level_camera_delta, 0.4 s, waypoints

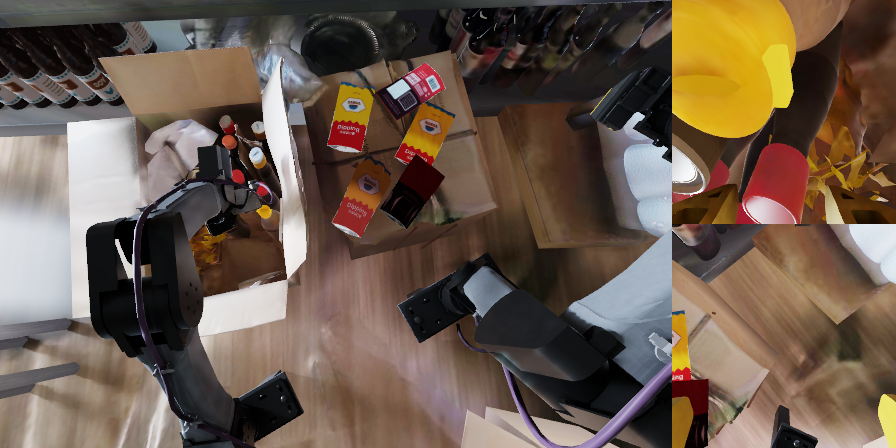R 379 386 201, 26 89 38, 81 1 -58, 93. L -296 778 202, -38 92 7, 41 24 -88, 39. Camera 1026, -1 97 23, 100 1 0

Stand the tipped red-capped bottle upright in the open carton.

R500500500500500500501 L497361467504477481499
